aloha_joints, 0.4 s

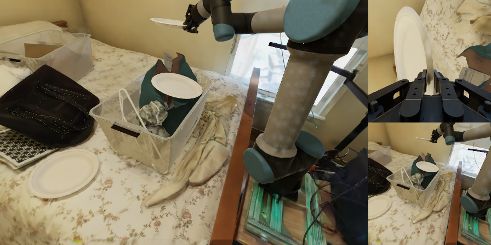R joints -222 -83 99 -159 -80 90, 624 -334 504, 70 -41 -59, -44 41 -80, 10. Camera 217 562 715, 29 -70 -65, -90 -44 8
[-3.882, -1.441, 1.724, -2.783, -1.399, 1.574, 0.12]

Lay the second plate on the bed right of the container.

[-4.032, -1.319, 1.577, -2.783, -1.251, 1.441, 0.00]
